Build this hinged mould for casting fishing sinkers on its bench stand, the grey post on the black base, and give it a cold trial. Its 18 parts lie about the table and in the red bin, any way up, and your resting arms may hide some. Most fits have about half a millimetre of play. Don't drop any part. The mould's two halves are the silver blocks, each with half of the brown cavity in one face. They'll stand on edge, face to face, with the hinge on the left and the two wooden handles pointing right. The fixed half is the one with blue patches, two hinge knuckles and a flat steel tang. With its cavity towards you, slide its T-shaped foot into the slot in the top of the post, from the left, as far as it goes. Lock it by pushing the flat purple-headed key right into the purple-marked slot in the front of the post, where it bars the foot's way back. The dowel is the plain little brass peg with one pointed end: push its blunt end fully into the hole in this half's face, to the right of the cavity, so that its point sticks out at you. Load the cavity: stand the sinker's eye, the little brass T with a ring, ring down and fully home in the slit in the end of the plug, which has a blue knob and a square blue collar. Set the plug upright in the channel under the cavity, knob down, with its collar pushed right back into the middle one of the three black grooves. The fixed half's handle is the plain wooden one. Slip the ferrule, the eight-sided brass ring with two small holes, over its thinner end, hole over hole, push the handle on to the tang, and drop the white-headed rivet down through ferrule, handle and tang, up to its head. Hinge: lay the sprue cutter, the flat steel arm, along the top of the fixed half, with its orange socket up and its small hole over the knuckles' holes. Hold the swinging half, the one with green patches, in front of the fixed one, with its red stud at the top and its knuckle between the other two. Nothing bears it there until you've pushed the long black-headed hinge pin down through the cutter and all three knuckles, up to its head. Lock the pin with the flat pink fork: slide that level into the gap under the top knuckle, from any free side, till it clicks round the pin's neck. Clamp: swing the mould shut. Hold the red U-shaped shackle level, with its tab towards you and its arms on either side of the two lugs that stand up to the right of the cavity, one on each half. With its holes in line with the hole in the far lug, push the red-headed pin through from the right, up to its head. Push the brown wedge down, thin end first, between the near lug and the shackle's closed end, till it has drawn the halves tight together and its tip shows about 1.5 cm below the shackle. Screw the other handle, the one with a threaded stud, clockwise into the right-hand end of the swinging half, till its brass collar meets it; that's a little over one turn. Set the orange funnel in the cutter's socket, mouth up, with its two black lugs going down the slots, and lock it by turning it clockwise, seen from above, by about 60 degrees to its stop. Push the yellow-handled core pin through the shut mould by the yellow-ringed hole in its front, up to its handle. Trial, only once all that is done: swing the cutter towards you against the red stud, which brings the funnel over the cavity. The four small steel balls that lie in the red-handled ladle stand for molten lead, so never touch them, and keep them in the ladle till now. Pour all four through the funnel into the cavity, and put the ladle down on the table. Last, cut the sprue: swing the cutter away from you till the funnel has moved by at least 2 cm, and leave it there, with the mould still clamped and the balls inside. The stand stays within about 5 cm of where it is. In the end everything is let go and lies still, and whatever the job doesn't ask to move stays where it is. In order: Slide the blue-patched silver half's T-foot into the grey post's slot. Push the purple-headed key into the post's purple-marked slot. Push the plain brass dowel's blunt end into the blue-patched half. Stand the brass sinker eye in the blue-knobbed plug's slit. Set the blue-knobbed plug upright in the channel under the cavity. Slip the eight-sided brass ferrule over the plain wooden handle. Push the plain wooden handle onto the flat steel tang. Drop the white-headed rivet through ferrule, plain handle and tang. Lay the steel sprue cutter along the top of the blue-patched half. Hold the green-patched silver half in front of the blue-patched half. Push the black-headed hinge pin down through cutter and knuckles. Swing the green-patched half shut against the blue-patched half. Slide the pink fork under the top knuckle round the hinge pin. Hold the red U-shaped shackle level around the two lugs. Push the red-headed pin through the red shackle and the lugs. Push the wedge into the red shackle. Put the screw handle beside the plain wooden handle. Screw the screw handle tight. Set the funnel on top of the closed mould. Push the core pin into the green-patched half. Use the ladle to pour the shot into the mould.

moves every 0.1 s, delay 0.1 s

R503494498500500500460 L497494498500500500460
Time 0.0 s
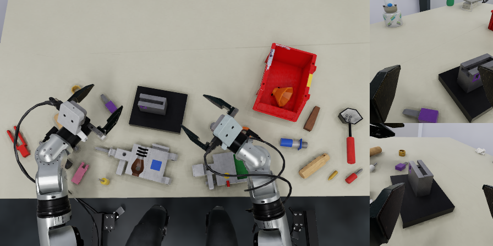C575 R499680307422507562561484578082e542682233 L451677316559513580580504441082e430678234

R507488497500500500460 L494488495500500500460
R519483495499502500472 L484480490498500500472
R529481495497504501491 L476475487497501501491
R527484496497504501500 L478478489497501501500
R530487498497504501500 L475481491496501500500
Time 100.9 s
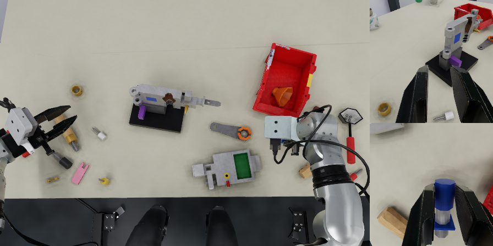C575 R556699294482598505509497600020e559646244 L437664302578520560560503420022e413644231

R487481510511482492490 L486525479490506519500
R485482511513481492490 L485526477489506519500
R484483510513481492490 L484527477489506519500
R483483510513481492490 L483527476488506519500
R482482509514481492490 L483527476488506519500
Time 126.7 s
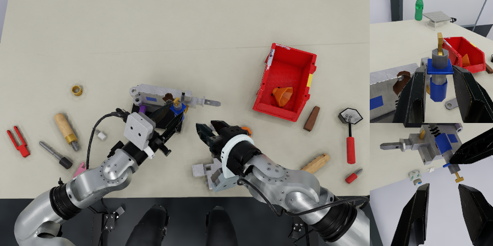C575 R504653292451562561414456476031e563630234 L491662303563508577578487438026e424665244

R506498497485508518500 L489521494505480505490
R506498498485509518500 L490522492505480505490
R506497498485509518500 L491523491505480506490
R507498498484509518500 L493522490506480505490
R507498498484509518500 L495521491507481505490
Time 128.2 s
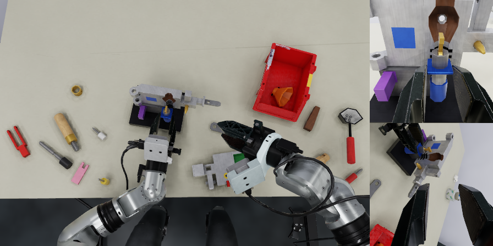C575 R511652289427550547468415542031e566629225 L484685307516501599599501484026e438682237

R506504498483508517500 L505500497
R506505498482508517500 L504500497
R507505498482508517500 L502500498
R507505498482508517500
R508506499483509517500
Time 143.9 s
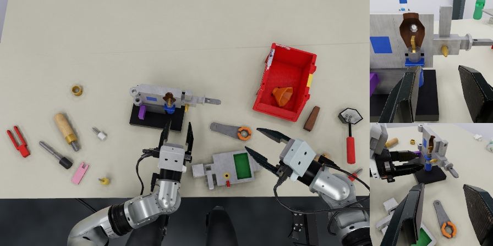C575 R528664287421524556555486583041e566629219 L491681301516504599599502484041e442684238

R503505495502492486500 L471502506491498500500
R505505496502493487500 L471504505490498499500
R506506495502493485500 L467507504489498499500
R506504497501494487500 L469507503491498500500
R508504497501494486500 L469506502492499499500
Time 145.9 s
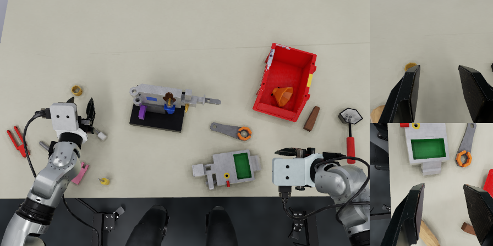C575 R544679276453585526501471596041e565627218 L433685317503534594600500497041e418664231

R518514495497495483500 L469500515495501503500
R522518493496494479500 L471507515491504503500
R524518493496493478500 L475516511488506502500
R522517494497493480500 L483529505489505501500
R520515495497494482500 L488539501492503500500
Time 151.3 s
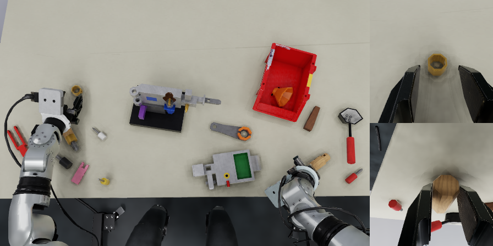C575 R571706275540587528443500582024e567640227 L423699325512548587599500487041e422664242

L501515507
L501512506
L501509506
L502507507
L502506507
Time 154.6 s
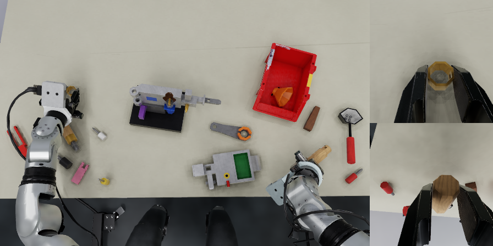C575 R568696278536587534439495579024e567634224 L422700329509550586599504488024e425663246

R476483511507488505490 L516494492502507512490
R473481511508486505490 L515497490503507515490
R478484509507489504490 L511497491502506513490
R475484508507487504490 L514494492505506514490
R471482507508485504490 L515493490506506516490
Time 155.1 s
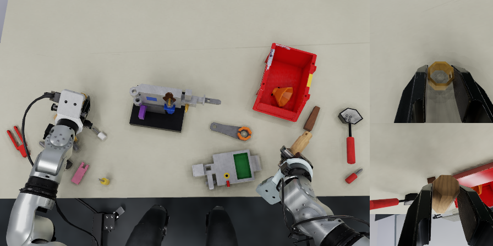C575 R556689283519585550425480563024e566631222 L429699324509550586595523477024e421663241

R478484506507488503490 L513493492505506513490
R475485505507487503490 L516488492508506512490
R470483505507484504490 L516486490510506514490
R462480505508480504490 L523480486514508517490
R461481503508479504490 L526475486516509516490
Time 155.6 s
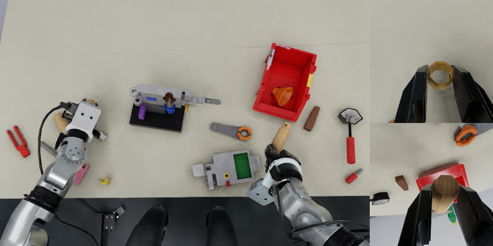C575 R543682286502580560415470543024e566629221 L436696318507543590585544472024e419662237

R461484501507479504490 L527470485518508515490
R460485499507479505490 L527467486519508514490
R461485498507479505490 L526465486520507513490
R461485497507479505490 L524465486520507512490
R463486496507479504490 L523464486521506511490
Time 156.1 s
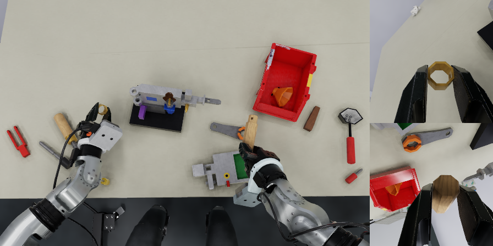C575 R526676286477573564409460512024e566629222 L447684312512520597571566477024e417661233

R463486495507479504490 L522462486521506511490
R465487494507479504490 L522463486521505511490
R466487494508479504490 L521464487521505511490e501504498
R469487494508479504490 L522466488521505511490
R470487495509479504490 L522465489522505511490
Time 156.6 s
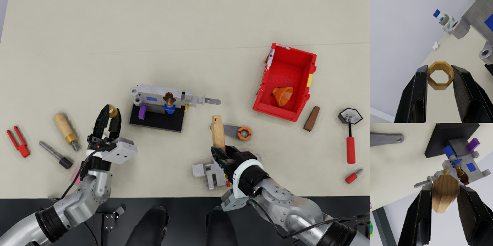C575 R510670284452564560413455479024e566631225 L456669306519493598559580494024e416660232

R472487496509480503490 L522469491521504513490
R472488496510480503490 L524473492519504514490
R474488496510481503490 L525479495518504515490
R475488496510481503490 L526484496517505516490
R485491498507488502490 L528489497515505517490
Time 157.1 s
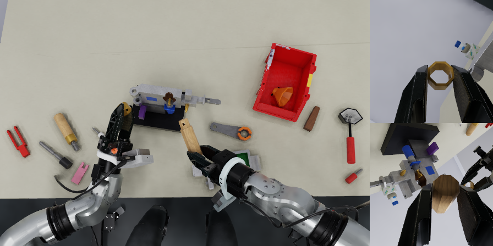C575 R497665282431554549427455448024e566634230 L467657303530470591544589515024e419662236

R494495500504494501490e500507504 L528492497514504518490
R500498501e501505500 L529494496514504518490
R500497502 L529495496514504517490
R500496502 L520497496510503512490
R500498501 L517498496509503510490
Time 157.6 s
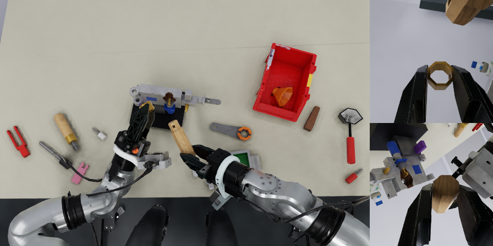C575 R494664281427551545432457440024e565637232 L478653302543461581525592531024e422663243

L515498496508502510490
L517497495508502509490
L514497495507502507490
L512497496506502506490
L510497497506502505490
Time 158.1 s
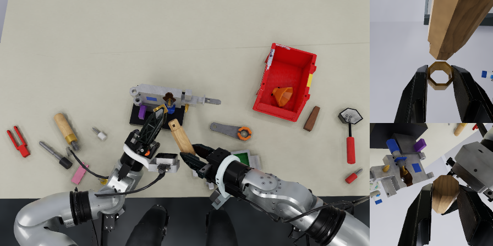C575 R494664281427551546433457440024e565637232 L486653300553459574514591540024e425663246

L510498497505502505490
L509498496505501504490
L509497496505501504490
L508497497505501503490
L505497498504501502490
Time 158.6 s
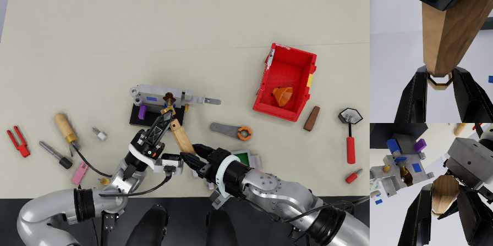C575 R494664281427551546432457440024e565637232 L489653299557459571508589545024e426663248

L503497498
L502497498
L502497498
L501498498
L501498498
L501498499
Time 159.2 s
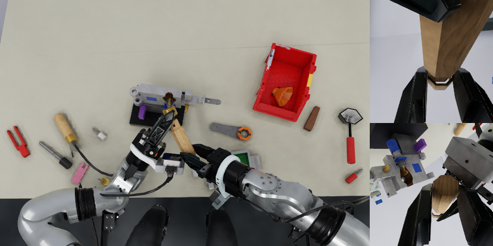C575 R494664281427551546433457440024e565637232 L490653299558458570507588547024e426663248

hold
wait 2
R499500504506499505490 L498495502505498504490
R498500508511498510490 L497491504511496509490
R496499512515497514490 L496488505515494513490
R495498513516496514490 L495488506516492514490
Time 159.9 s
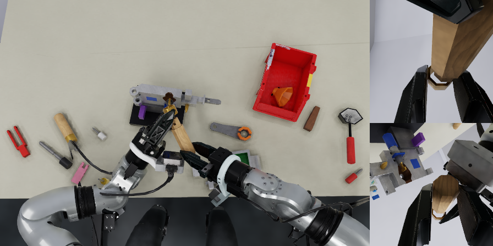C575 R494664283423542548436457436024e566640232 L490650299559455567502584555024e426662249

R495498513517496514490 L496488505516493514490
R496497514517497514490 L498488505516495515490
R495498514517497514490 L499488505516495515490
R495498514516497513490 L500489505515495515490
R495497514516497513490 L500490504515496515490
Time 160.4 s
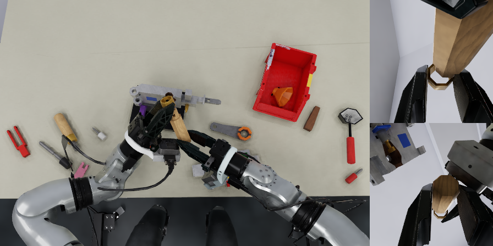C575 R492663289415511551449461423024e564652236 L490644301564452560482566573024e426657251

R495496513516497513490 L500489504515496516490
R495496513515497513490 L501491504514496515490
R496497511513498511490 L501492504512496513490
R496498509511499509490 L500494503510497511490
R498499505507499505490 L500497502506498507490
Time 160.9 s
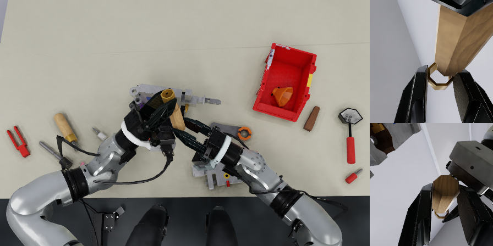C575 R489661295413483547459470414024e557663240 L490640302570453553467544583024e425653253

R498498504506499504490 L499497503506498506490
R497496505506498505490e491502509 L499496504506498506490
R495494505508498507490e487503512 L499494505507497507490
R495495506507498507490 L498495504507497507490
R496496503505498506490 L498497504505497506490
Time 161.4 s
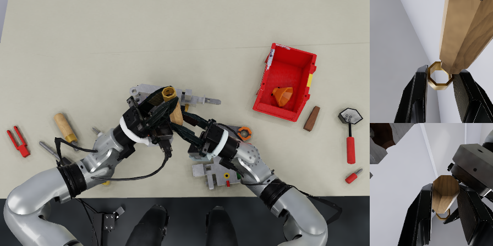C575 R489661297414474543462476411024e552666244 L491638302573453549463533587024e425651253

R497497501503499503490 L498498504503498504490
R499497500 L498499504
R498496499 L497499504
R497497499 L497499503
R497497498 L497498503
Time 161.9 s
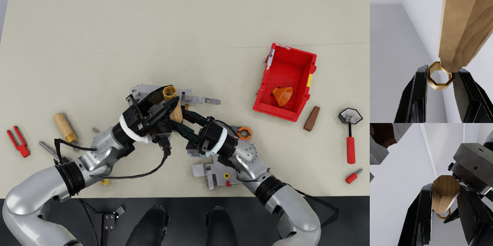C575 R488660299415469542463478410024e550668245 L491638303575455548460528588024e425650254

R498498499 L497499503
R499498499 L498499502
R499498499 L498499501
L499499501
hold
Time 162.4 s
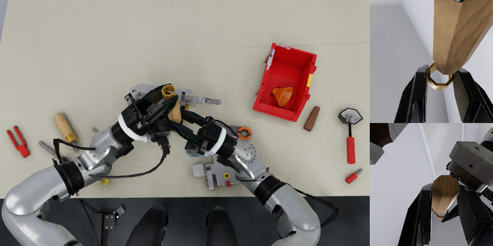C575 R488660298415468541464479409024e550667245 L491638303575455549459527587024e425650253

hold
hold
hold
L501503501
L501505502499500499490
L501507501
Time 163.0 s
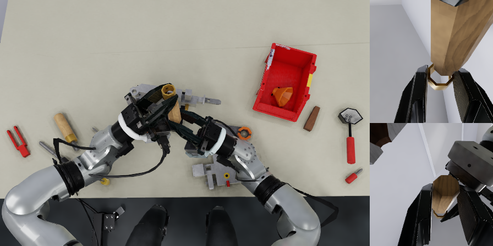C575 R488660298415468541464478409024e550667245 L491638303575455549460527587024e425650254

L500508500
L500507499
L500507499
L500506498
L501505498
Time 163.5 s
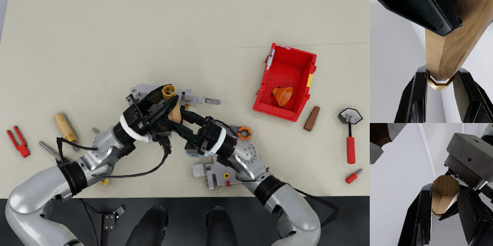C575 R488660298415468541464478409024e550667245 L491640304574455550459529587024e426651254

L501505498
L501505498
L500505498
L500505498
L501504498
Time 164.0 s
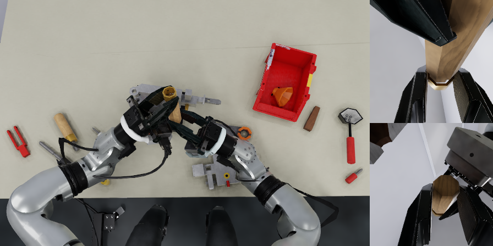C575 R488660298415468541464479409024e550667245 L491641303574455550459528587024e426652254

L501504498
L501504498
L500503499
L500502499
L500502499
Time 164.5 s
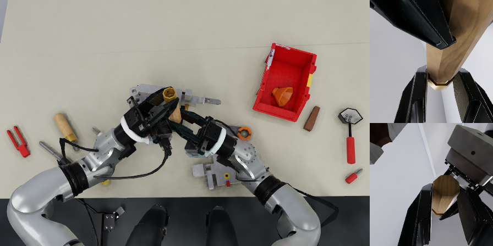C575 R488660298415468541464478409024e550667245 L491641303574455549459528587024e426652254

L500502499
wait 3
L500502500
L501504499
L501506499
L501507498
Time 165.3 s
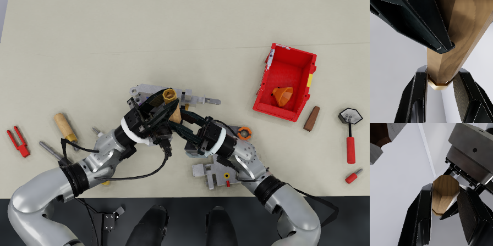C575 R488660298415468541464479409024e550667245 L491642303574455549459528587024e426653254

L502508498
L502508498
L503509498
L500500500500500500490
hold
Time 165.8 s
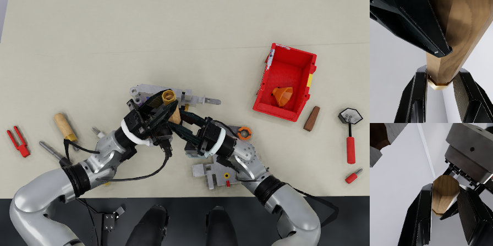C575 R487660298414468540465478409024e550667245 L491643302573453550459527587024e427654254

hold
hold
L500501500500500500517
L500500500500500500517
L500500500500500500513
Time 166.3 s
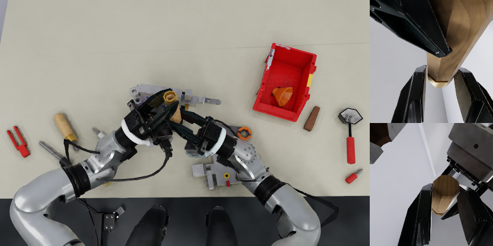C575 R488660298415468541464479409024e550667245 L491643302573453549459527587027e427654254

R499503499
R498503499 L500501499497502506500
R499502499 L499504498494504513500
L500506497491506518500
L501510496488507518500
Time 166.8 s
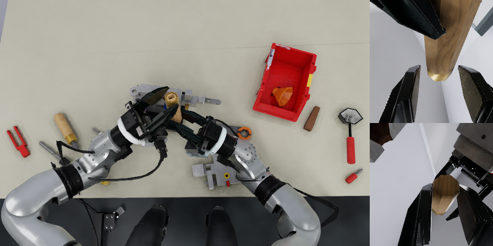C575 R488659298415468541464479409024e550667245 L490643302577459549458526587040e425651252

L502510496487507518500
L501511497487507518500
L501510497487507518500
L500511498487506518500
L499511498487506518500
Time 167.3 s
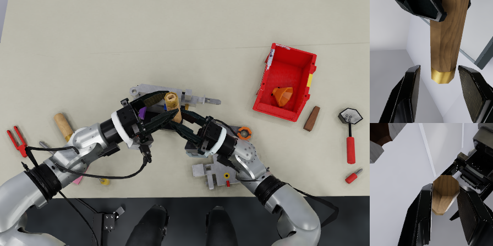C575 R488660298415468541464479409024e550667245 L490645301589490544459525588040e420639248

L499511499487506518500
L498510500488505518500
L497510501488504519500
L498510501488504519500
L499510500487505518500
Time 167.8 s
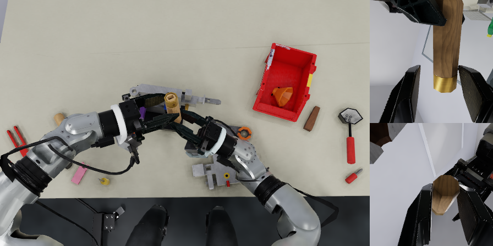C575 R488660298415468541464479409024e550667245 L491649299591522534461526588040e421632248

L498510500487505518500
L497510501488504519500
L497508502492502513500
L496505503496500506500
L496502503
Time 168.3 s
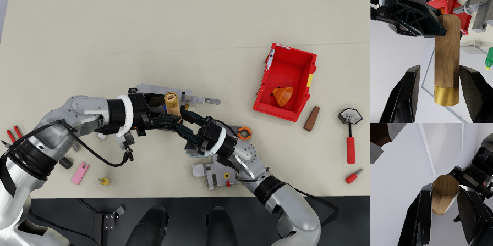C575 R488660298415468541464479409024e550667245 L491652298583551521461528588040e427626253

L499499502
L500499502
L500499502
L499499502
hold
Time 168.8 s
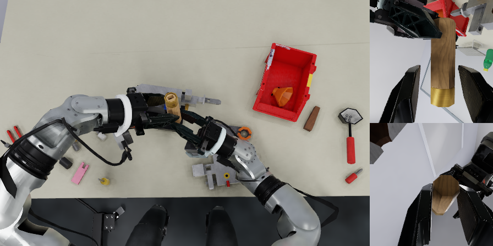C575 R488660298415468541464479409024e550667245 L491653299583552521460528587040e427626253

hold
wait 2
L503501501
L505503502
L506504503500500501500
L503503503
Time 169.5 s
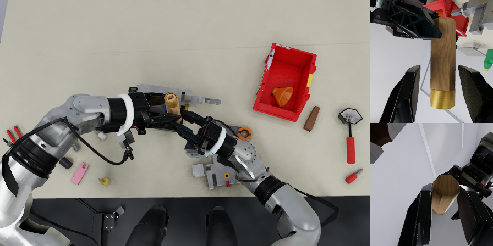C575 R488660298415468541464479409024e550667245 L491653299583552521460528587040e428626253

L501503502
hold
hold
hold
L500501500499500500470
L500501500499500500470
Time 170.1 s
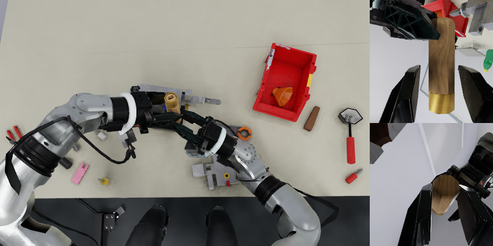C575 R488660298415468541464479409024e550667245 L492653299582552521460528587034e428626254

L499501500499500500482
L500501499499500500487
L500501499500500500487
L500500499500500500487
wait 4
R500500500500500500514
R500500501500500500512
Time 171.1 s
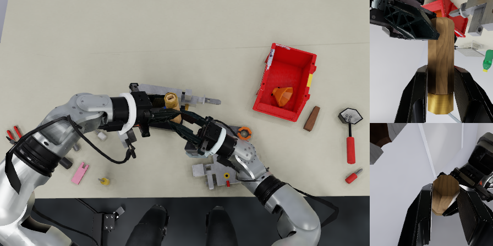C575 R488660298415468541464479409025e550667245 L492654300582553521460528587024e428626254

R500500501500500500509
hold
hold
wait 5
R507503497
R515506494
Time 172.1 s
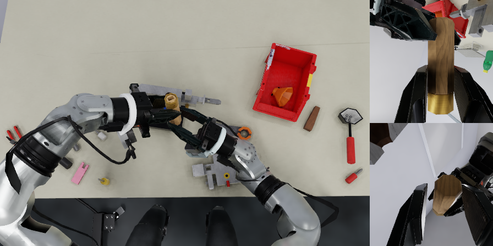C575 R488660298415468541465479409035e550667245 L492654299582553521460528587024e428626254

R527508497494503503500
R535506501488505507500
R534503505483505510500
R529501508481505512500
R524501508480504513500
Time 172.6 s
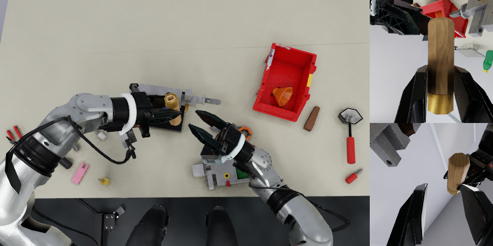C575 R499663298419468548462466414035e555667240 L492654299582553521460528587024e428626254

R522502508480504513500
R521503507480503512500
R520504505480502512500
R518504503479501513500
R515504502479501513500
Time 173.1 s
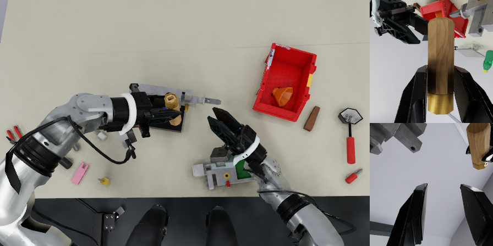C575 R509663301428469563469434432035e559665235 L492654299582553521460528587024e428626254

R513504500480500514500
R511504499480499514500
R511504498480499514500
R511504498480499513500
R510505498480499513500
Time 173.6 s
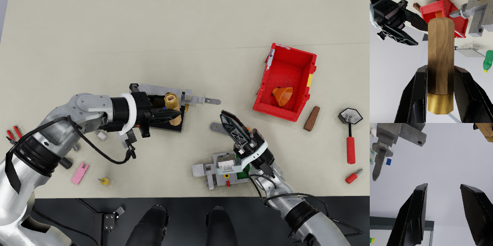C575 R514665301434474571485412454035e562662231 L492654299582553521460528587024e428626254

R510506498480499513500
R510507498479499513500
R510508498479500512500
R509509498479500512500 L497491492501502497490
R509509497479500512500 L495482483503504494490
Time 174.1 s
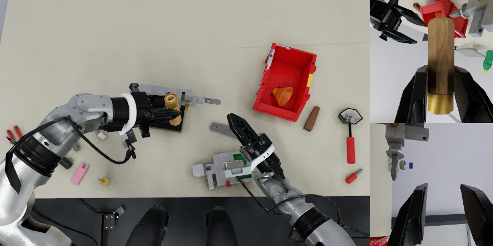C575 R519667301438482577504402481035e565658228 L492653299583552521460528587024e428626254

R508509497481500510500 L511483479503506490490
R507508497483500509500 L531488478502507487490
R506508497484501508500 L542493480502506485490
R505506498489501504500 L529495486501504490490
R505507497488501505500 L527492486499501487490
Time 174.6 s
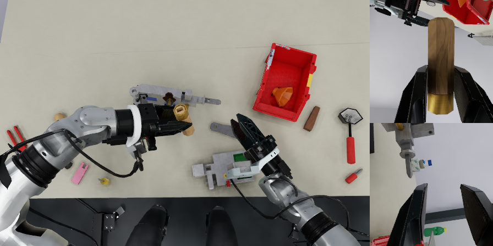C575 R522670300441492580519402505035e566654226 L499648292591538517470530591024e426628252

R506509497485500507500 L530490485497500484490
R506508497486500506500 L528491484497500485490
R507509496485500507500 L526488489495499484490
R508511495482501508500 L524487492492496483490
R509511494479501510500 L523488497489495481490
